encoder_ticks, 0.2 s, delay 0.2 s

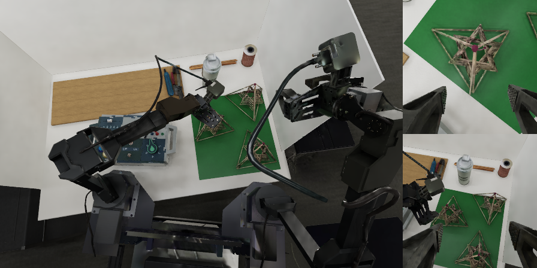R joints 8 -35 -8 10 88 -12, 236 -230 570, 65 29 -70, 41 -91 0, 68. L joints -49 8 12 4 50 -13, 308 -36 219, 26 -21 -94, -63 -77 0, 66. Camera -23 -37 995, 31 2 -95, 7 -100 1
2142,1646,1961,2158,3047,1910,68,1492,2135,2187,2099,2620,1902,66

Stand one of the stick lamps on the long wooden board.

2142,1646,1961,2157,3047,1910,68,1499,2232,2189,2105,2524,1894,45
